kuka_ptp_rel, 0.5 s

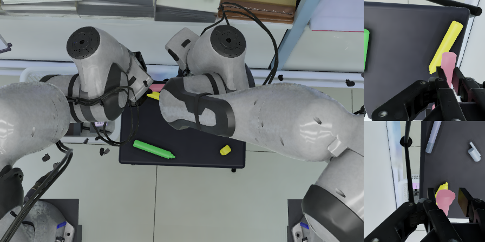R joints 67 7 -20 -145 38 158 -79, 340 4 -176, -1 27 -96, -100 0 1, 38. L joints -57 0 19 -155 -39 160 87, 342 88 -182, 0 -27 -96, 100 0 0, 17. Camera -3 -18 1145, 19 1 -98, 0 -100 -1

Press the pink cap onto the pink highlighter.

R: PTP_REL {A1 -0.29, A2 -1.88, A3 -0.63, A4 -1.21, A5 -2.31, A6 -0.34, A7 1.30}
R: GRIP(38.0)
L: PTP_REL {A1 0.19, A2 -0.60, A3 0.01, A4 -1.04, A5 0.29, A6 0.59, A7 -0.40}
L: GRIP(0.0)
